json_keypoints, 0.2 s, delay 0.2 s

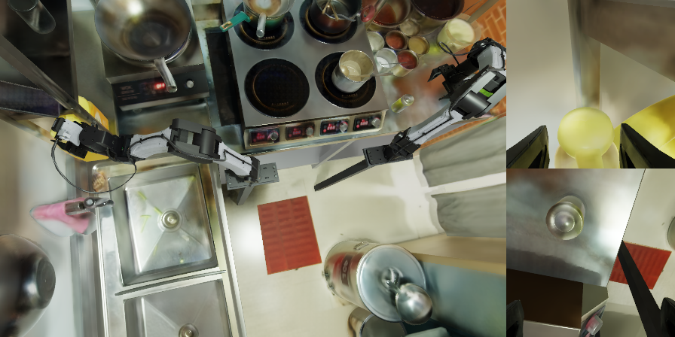R 225 -529 457, 0 1 -100, -97 -23 0, 89. L 192 903 551, 43 90 -12, 90 -43 1, 48. Camera -201 440 1415, 21 -14 -97, -18 -98 10
{"right": {"points": [224.5, -529.8, 576.8, 277.8, -516.5, 457.0, 171.6, -541.7, 456.6]}, "left": {"points": [140.7, 795.3, 565.4, 222.5, 888.3, 550.9, 161.2, 917.4, 550.5]}}

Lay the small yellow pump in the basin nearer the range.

{"right": {"points": [224.4, -529.8, 576.9, 278.0, -516.4, 457.1, 171.4, -541.7, 456.7]}, "left": {"points": [120.7, 807.1, 567.7, 228.2, 872.9, 554.1, 165.0, 925.1, 553.4]}}
